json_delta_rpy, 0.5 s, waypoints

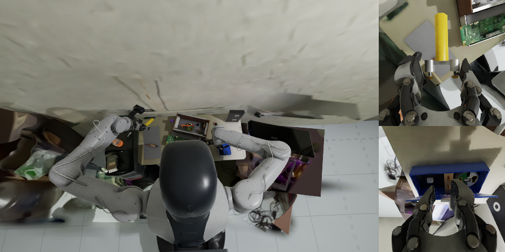R 328 -214 52, 0 -7 -100, 100 4 0, 25. L 434 272 199, 20 -37 -91, -51 -83 23, 59. Camera 70 -22 1280, 31 0 -95, -5 -100 -2

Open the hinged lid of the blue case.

{"right": {"position": {"x": 2.6, "y": -70.6, "z": 16.8}, "rotation": {"roll": 3.0, "pitch": 0.1, "yaw": -0.4}, "grip": 0.22}, "left": {"position": {"x": -0.1, "y": -0.3, "z": 0.0}, "rotation": {"roll": -0.1, "pitch": 0.0, "yaw": 0.0}, "grip": 0.15}}
